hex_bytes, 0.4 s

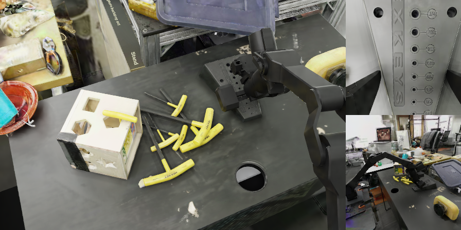R 193 756 565, -13 93 34, 94 0 34, 76. Camera 783, 0 83 56, 100 0 0

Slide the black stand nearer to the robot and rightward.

77C8BD7BE7EC81C82697D
